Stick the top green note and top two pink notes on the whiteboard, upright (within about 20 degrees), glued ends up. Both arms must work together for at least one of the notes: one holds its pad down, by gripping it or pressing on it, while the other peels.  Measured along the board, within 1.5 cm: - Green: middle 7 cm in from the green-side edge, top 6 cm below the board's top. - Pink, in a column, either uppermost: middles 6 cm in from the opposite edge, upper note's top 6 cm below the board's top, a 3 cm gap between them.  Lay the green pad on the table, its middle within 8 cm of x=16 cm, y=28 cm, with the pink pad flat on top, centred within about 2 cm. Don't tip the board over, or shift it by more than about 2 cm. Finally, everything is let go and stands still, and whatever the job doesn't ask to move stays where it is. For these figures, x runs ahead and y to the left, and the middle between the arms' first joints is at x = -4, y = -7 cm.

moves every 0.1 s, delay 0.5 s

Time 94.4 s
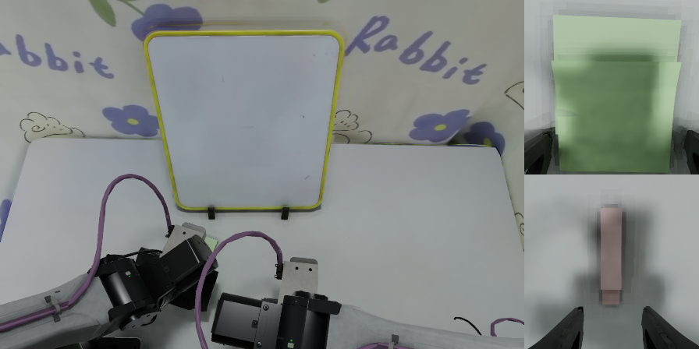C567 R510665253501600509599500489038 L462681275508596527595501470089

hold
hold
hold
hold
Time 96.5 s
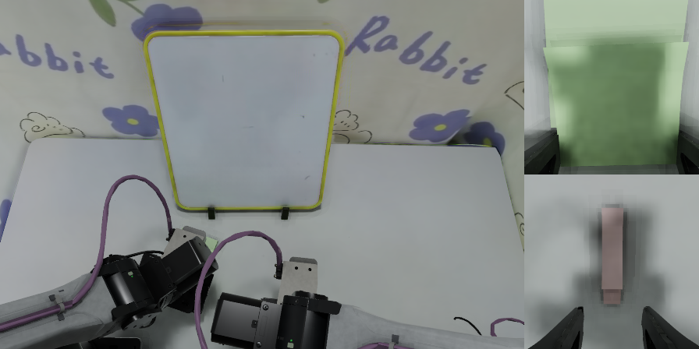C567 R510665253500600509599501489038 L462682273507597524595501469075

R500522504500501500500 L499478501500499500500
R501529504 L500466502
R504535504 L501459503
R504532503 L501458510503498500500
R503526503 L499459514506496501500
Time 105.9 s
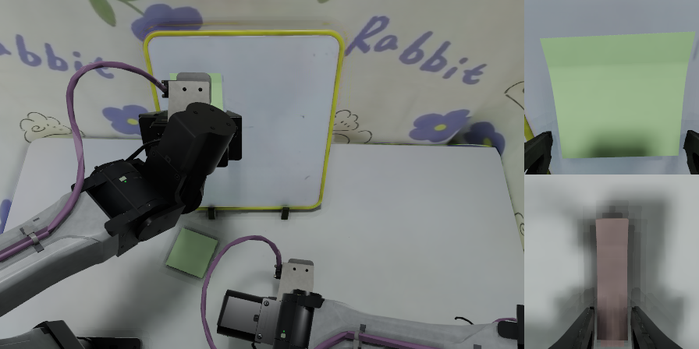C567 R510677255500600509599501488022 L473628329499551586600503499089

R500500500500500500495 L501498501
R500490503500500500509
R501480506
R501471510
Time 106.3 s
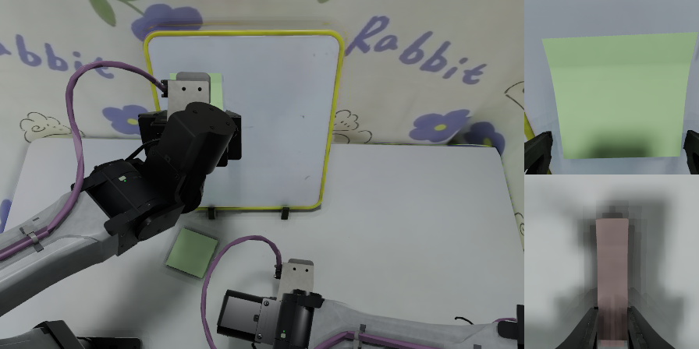C567 R510677255500600509599501488018 L473628330499551586600503499089

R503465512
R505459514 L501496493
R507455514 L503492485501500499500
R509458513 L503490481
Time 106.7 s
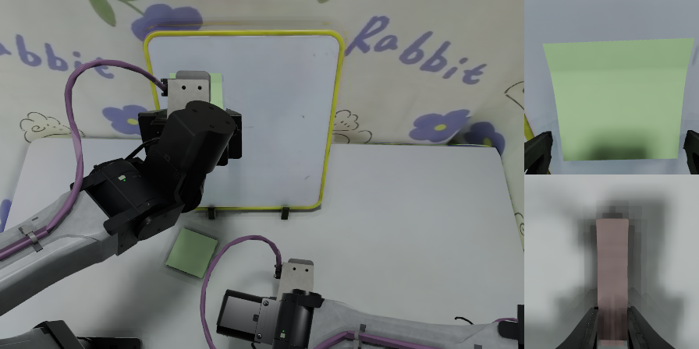C567 R509676255501600509599500488018 L473627330499551586600503499089

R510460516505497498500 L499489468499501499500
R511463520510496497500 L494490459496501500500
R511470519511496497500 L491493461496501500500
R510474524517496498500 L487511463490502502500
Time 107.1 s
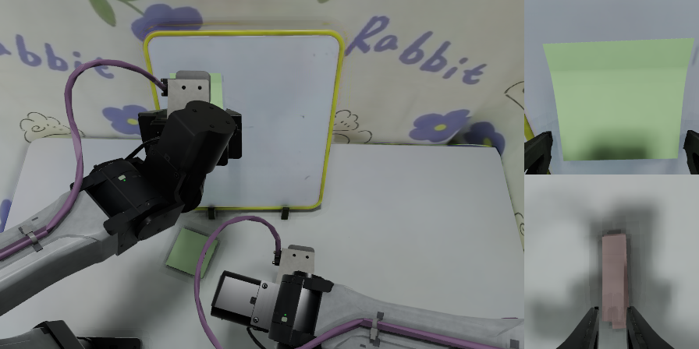C567 R508665260499600509599502485017 L474628329499551586600503499089

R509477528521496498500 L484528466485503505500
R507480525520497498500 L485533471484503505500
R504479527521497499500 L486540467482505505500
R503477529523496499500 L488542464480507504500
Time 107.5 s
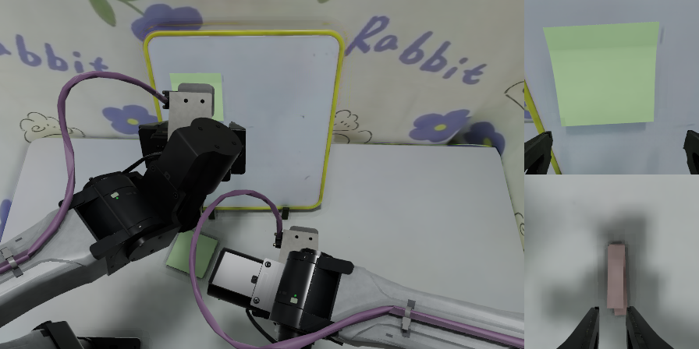C567 R509655264499599512599502487017 L476624321503553585600502496089

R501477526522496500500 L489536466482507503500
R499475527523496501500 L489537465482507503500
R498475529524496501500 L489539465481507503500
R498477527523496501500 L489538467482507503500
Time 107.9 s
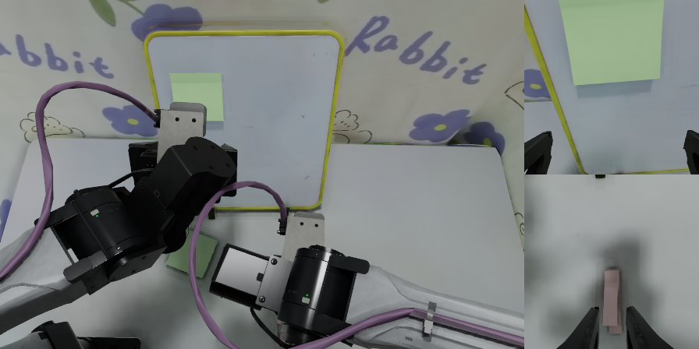C567 R511650272503596528599501489017 L472629313503562578600504493089

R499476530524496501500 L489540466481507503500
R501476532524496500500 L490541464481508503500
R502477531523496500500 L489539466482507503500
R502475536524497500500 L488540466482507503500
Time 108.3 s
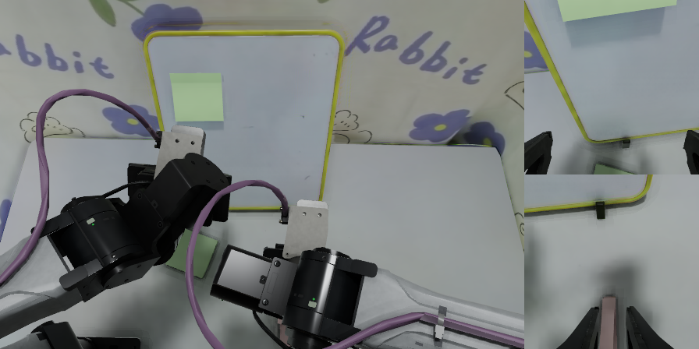C567 R512646278503589545600501491017 L470639305506574567599505486089

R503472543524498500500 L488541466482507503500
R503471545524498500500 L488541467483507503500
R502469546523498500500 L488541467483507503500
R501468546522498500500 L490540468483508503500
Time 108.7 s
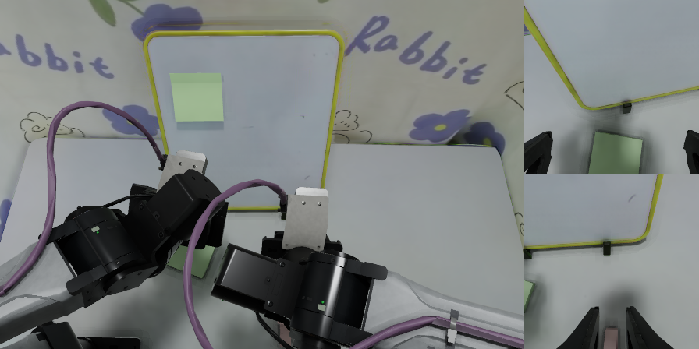C567 R512641284502581558600501495017 L469648298507583555598505480089

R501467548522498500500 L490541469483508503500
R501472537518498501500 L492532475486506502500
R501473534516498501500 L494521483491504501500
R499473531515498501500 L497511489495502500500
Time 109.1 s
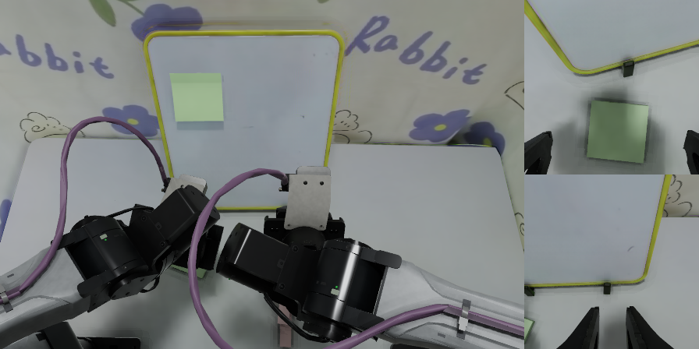C567 R513637295502570572600501497017 L466659290508591541596504474089

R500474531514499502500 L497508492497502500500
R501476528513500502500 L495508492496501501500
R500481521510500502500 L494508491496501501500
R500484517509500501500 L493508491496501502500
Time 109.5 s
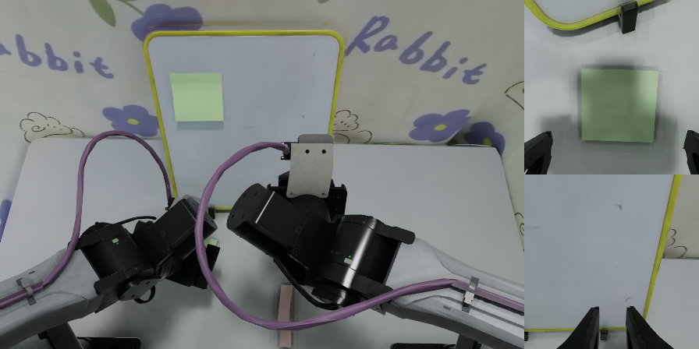C567 R513631308501558581600499500017 L464669283507596527595502468089

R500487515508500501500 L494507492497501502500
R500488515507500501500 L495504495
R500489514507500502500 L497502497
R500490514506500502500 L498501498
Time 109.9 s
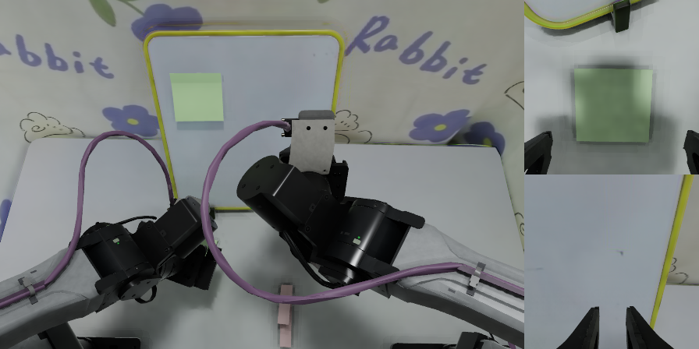C567 R513626315500552586600500500017 L465669283509596526594500467089

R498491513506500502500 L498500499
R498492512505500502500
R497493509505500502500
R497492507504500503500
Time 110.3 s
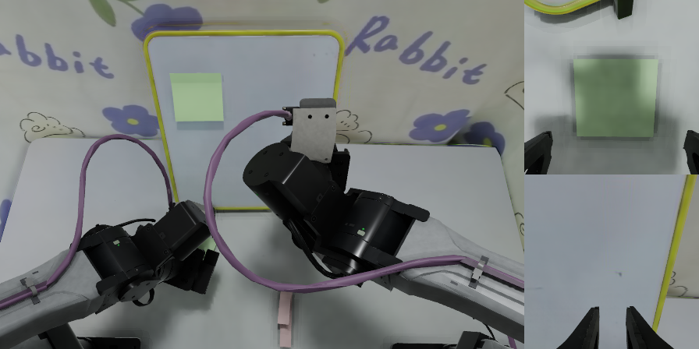C567 R514624319500548588600499501017 L463671281508597524594500466089

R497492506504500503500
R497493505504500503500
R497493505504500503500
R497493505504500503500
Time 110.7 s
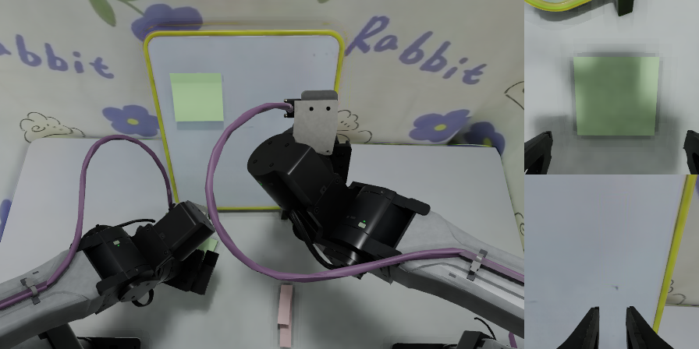C567 R515623322501546589600498501017 L463671281508597523594501466089

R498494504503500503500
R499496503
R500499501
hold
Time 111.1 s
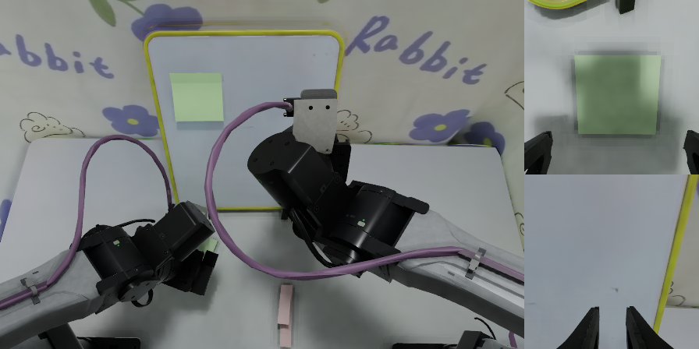C567 R514623322500546589600498501017 L463671281507597523594501466089

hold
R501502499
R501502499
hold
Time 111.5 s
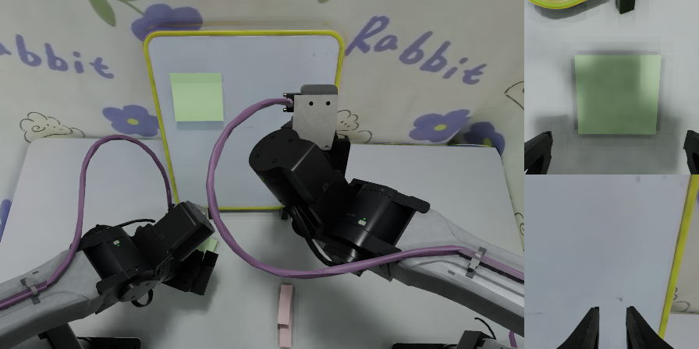C567 R514621323499543590600501501017 L463671281507597523594501466089

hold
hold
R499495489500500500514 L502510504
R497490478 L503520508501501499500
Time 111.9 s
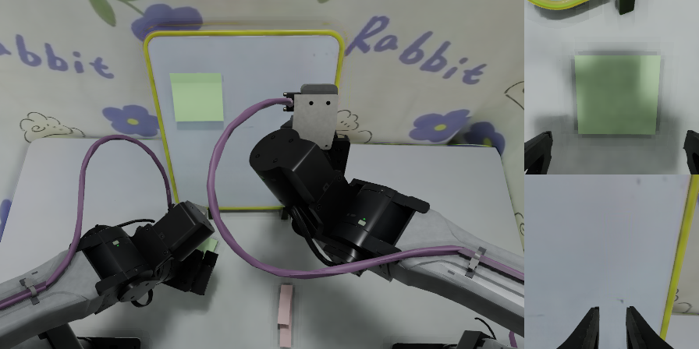C567 R513621323499543590600501501017 L463671281508597523594501466089

R499489465497500500496 L504524509
R500487455495500501495 L506523510
R504487457494502502495 L510515510502501497500
R505496460490504503500 L511512510502501497500
R506508461485506502500 L509511508502501497500
R506512466485506502500 L507511506
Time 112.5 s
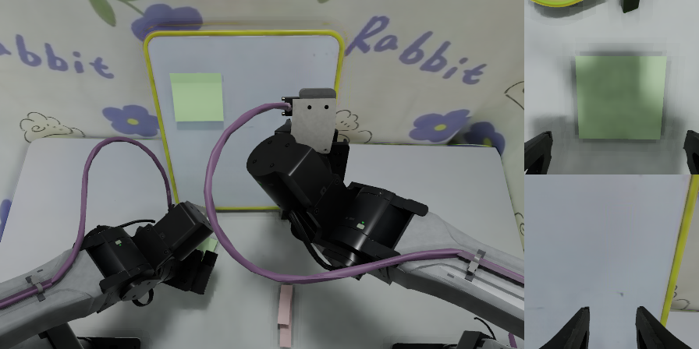C567 R512622319498545589600499503026 L461675281506597523594502466089

R505519464482505501508 L506509505
R503526462480504501508 L506507505
R501525464481503500505 L505506504
R500525463480504501505 L504505503
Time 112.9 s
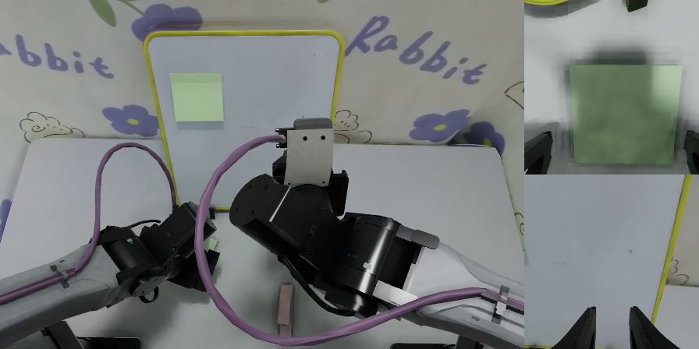C567 R511621306497553585600501503021 L463679283507597524594502466089

R500525461480504501505 L503504501
R500522464481504501500 L503504501
R500524462480503501500 L503504501
R500526461480503501500 L503504501
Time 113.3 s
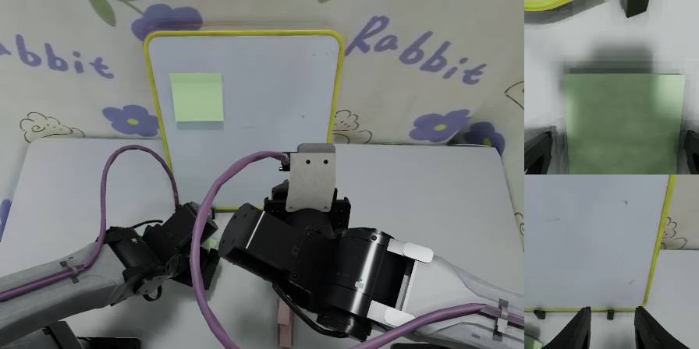C567 R512628296499566575600501500029 L463681284508597525594501466089

R499524462481503501500 L502503500
R500528460480503499500 L502501501
R502533459479503498500
R504533460480503497500
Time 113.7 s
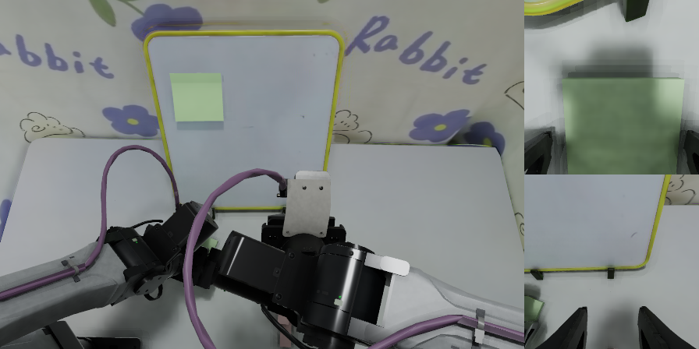C567 R511635288500577564600502497033 L464681284508596525594501466089

R504534459479503497505
R503533459479503498505
R503531461480503498500
R502523470485502499500
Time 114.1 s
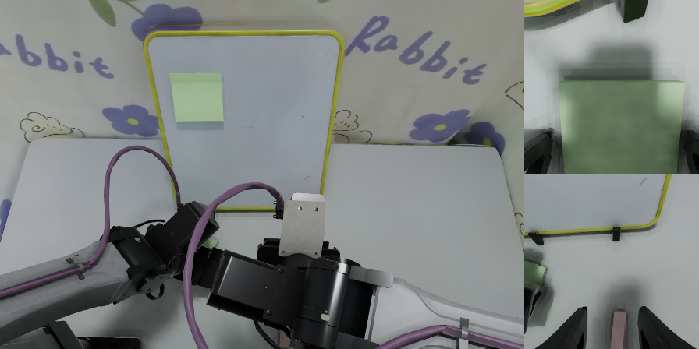C567 R509642278498587550600505495033 L464682285509596525594501466089

R501518474487502499500
R500516476489502500500
R501516477490501499500
R502516479491501498500
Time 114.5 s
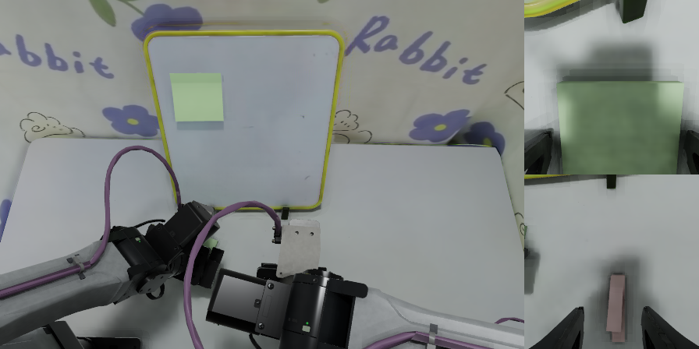C567 R509653267500595530600503492038 L464682285509596525594500465089

R502513482492501498500
R503511484493501498500
R503509485493501498500
R504509486494501497500
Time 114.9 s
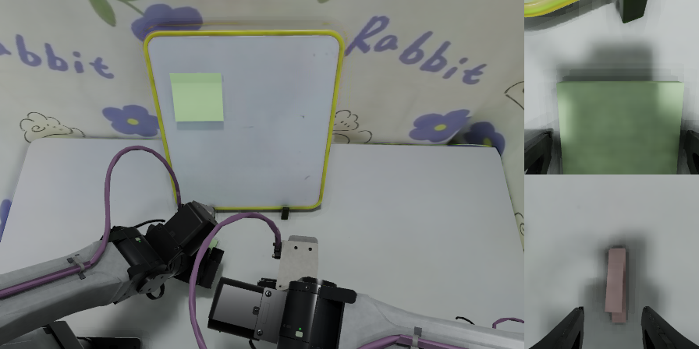C567 R509657262499598521600503491038 L464682285509597525594501465089

R504509486494500497500
R505509487495500497500
R505506489496500497500
R505504491497500497500
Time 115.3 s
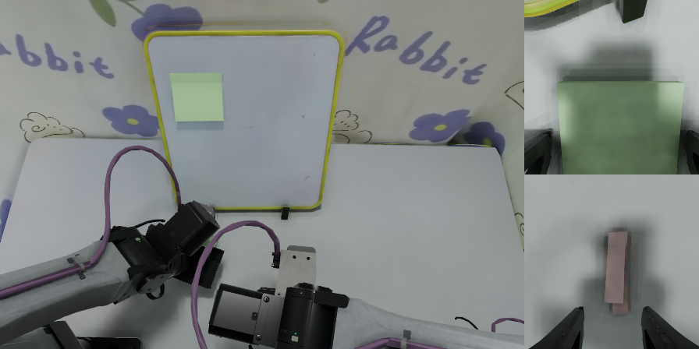C567 R508661258498599514599504490038 L464682285509597525594501465089

R505503493497500497500
R505503493498500496500
R506503493498500496500
R506503494498500496500
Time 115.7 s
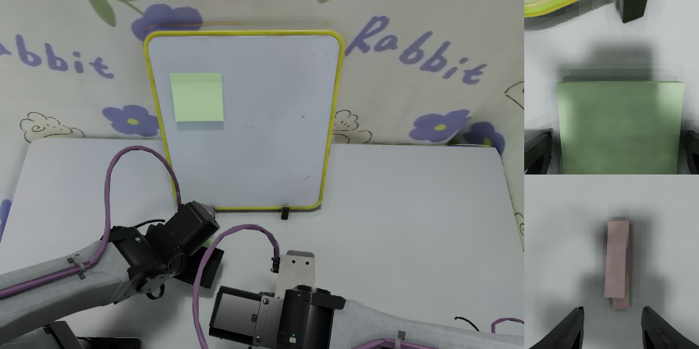C567 R508663256497599511599504490038 L464682285509597525594501465089

R506501495498500497500
R506500496499501497500
R505500498
R503500498
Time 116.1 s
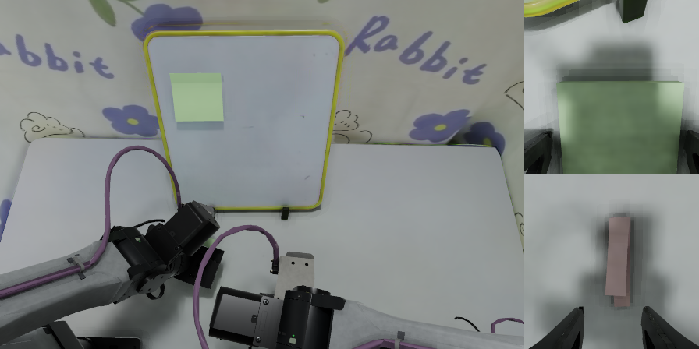C567 R508663255497599510599504490038 L464682285509597525594501465089

hold
hold
hold
hold
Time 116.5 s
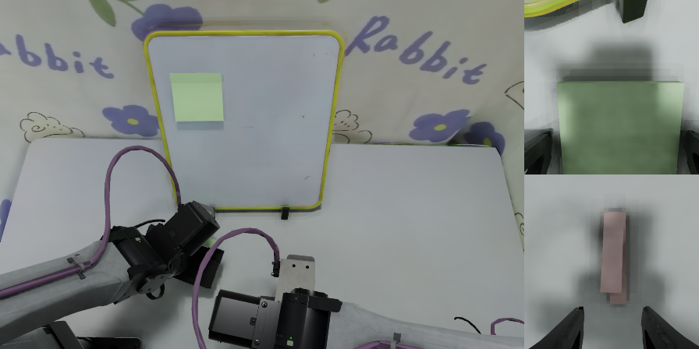C567 R509663254499600509599502489038 L464682285509597525594501465089

hold
hold
hold
hold
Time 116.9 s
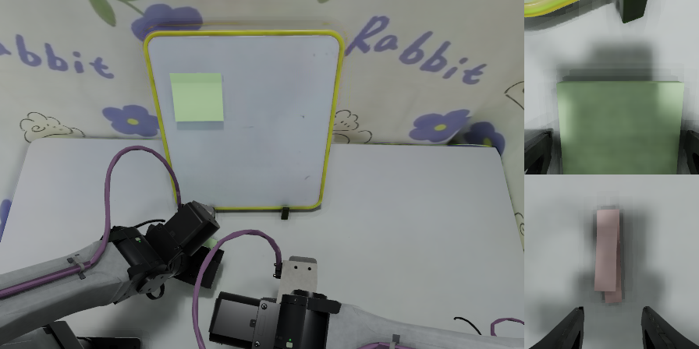C567 R509664253501600509599500489038 L464682285509597525594501465089

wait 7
L500500500500500500495
L500500500500500500495
L500500500500500500493
L500500500500500500493
L500500500500500500493
L500500500500500500493
L500500500500500500493
L500500500500500500493
L500500499500500500495
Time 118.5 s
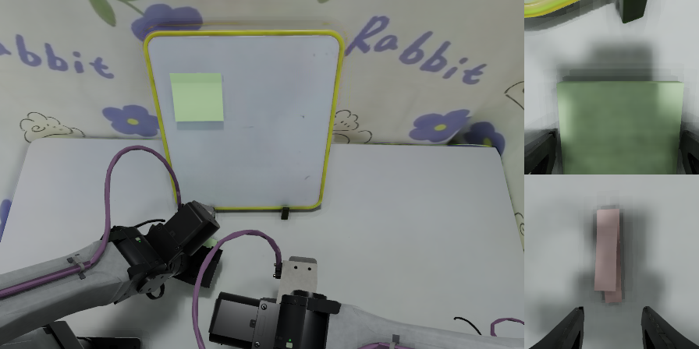C567 R509664254501600509599500489038 L464682285509597525594501465082

L500500499500500500495
R497510503500502500500 L494487500500500500506
R496519505500504500500 L487473501
R496518505500504500500 L489473501
